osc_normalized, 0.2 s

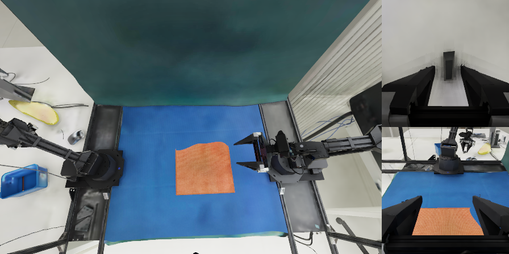R -5 -180 271, -2 100 -7, 100 2 0, 69. L 161 892 1, -17 -26 -95, -82 58 -1, 33. Camera -176 3 944, 40 0 -92, -3 -100 -2

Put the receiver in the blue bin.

[0.000, 0.000, 0.000, 0.000, 0.000, 0.000, -1.00, 0.002, -0.002, -0.023, 0.000, 0.000, 0.000, 0.02]
